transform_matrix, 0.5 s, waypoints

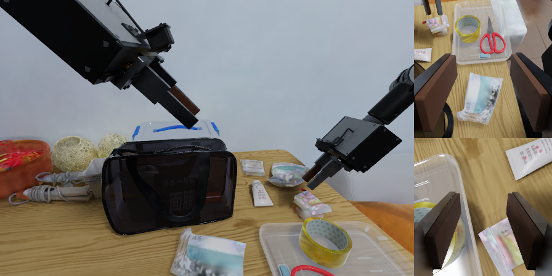R 509 -237 121, -3 58 -81, 97 -18 -17, 31. L 361 29 322, 1 -71 -71, -100 -1 0, 36. Base. Camera 119 1 389, 92 1 -39, 2 -100 1
right matrix: 0.246 0.969 -0.029 0.509 0.792 -0.184 0.582 -0.237 0.558 -0.166 -0.813 0.121; gripper: 0.031
left matrix: 0.008 -1.000 0.006 0.361 -0.707 -0.010 -0.707 0.029 0.707 0.002 -0.707 0.322; gripper: 0.036
base: 0.000 0.000 0.000

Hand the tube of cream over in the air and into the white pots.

right matrix: 0.642 0.766 -0.019 0.557 0.714 -0.588 0.380 -0.205 0.280 -0.257 -0.925 0.095
left matrix: 0.009 -1.000 0.006 0.361 -0.706 -0.011 -0.708 0.029 0.708 0.002 -0.706 0.322
